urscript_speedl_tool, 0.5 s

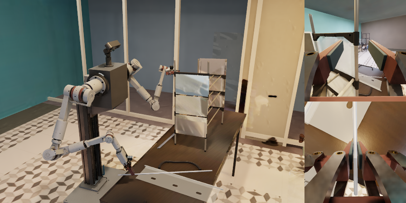R -132 1056 1514, 43 90 0, -1 1 -100, 8. L 171 515 2055, 8 -14 -99, -99 5 -9, 50. Camera 1114, 0 34 94, 100 0 0

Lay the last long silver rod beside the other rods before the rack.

speedl(in_tool([0.000, 0.025, 0.000, 0.30, -0.01, -0.62]), a=5) # right
rq_move(255) # right
speedl(in_tool([0.000, 0.000, 0.000, 0.00, 0.00, 0.00]), a=5) # left
rq_move(91) # left
